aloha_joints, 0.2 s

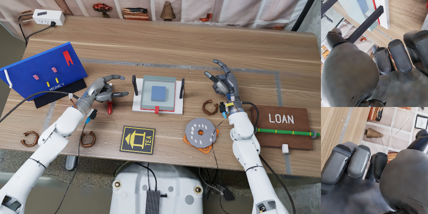R joints -48 -30 -20 -76 35 14 2, 661 -189 145, 44 90 4, -81 38 45, 95, tips -75 -110 230, -76 -227 227, -28 -136 138, -7 -141 132, 7 -153 121. L joints 54 51 25 -98 -21 2 0, 572 161 113, 12 -90 -42, 87 29 -39, 80, tips -76 122 222, -80 220 220, -32 148 126, -15 158 120, 5 161 111. Camera 110 -17 1036, 39 2 -92, 5 -100 0
[0.935, 0.882, 0.431, -1.711, -0.359, 0.035, -0.003, 0.85, -0.076, 0.122, 0.222, -0.080, 0.220, 0.220, -0.032, 0.148, 0.126, -0.015, 0.158, 0.120, 0.005, 0.161, 0.111, -0.845, -0.524, -0.356, -1.324, 0.612, 0.244, 0.042, 1.00, -0.075, -0.110, 0.230, -0.076, -0.227, 0.227, -0.028, -0.136, 0.138, -0.007, -0.141, 0.132, 0.007, -0.153, 0.121]

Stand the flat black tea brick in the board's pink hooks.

[0.925, 1.014, 0.478, -1.890, -0.233, 0.187, -0.041, 0.77, -0.075, 0.125, 0.222, -0.079, 0.216, 0.221, -0.032, 0.148, 0.126, -0.015, 0.158, 0.120, 0.005, 0.161, 0.111, -0.845, -0.524, -0.356, -1.324, 0.612, 0.244, 0.042, 1.00, -0.075, -0.110, 0.230, -0.076, -0.227, 0.227, -0.028, -0.136, 0.138, -0.007, -0.141, 0.132, 0.007, -0.153, 0.121]
